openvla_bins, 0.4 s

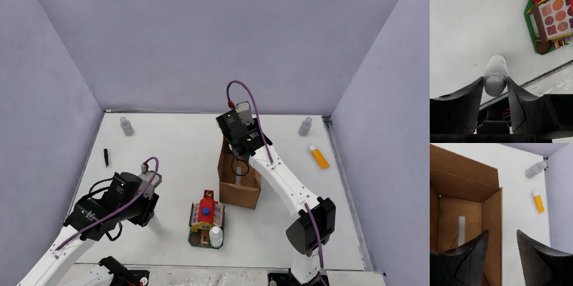R 138 -9 881, 35 -27 90, 90 -18 -40, 40. L -216 218 804, 30 7 95, 86 40 -30, 35. Camera 980, -1 -56 -83

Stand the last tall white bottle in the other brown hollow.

128 128 128 128 128 128 117 159 141 115 128 150 159 0
